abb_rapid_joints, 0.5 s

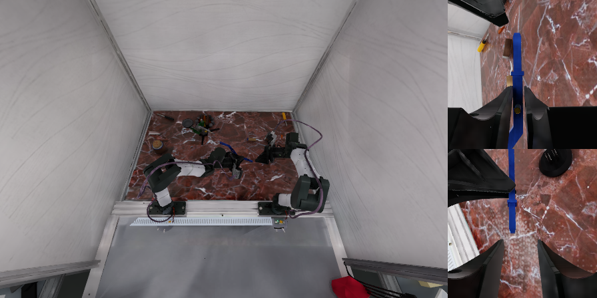R joints -10 76 51 -51 -62 -38, 243 -202 159, 27 85 -45, 72 -49 -50, 36. L joints -56 100 47 36 24 67, 249 -114 135, 17 -94 -28, -54 15 -83, 10. Camera -178 4 964, 51 -1 -86, 0 -100 1
T_ROB_R: MoveAbsJ [-9.6,75.6,51.4,-50.6,-62.4,-38.5], vmax, fine, tool0;
T_ROB_R: g_MoveTo 35.5;
T_ROB_L: MoveAbsJ [-55.6,100.3,46.6,36.0,23.8,66.9], vmax, fine, tool0;
T_ROB_L: g_MoveTo 10.4;

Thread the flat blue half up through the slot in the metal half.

T_ROB_R: MoveAbsJ [-9.4,75.6,50.6,-51.7,-63.8,-38.5], vmax, fine, tool0;
T_ROB_R: g_MoveTo 35.9;
T_ROB_L: g_MoveTo 0.0;
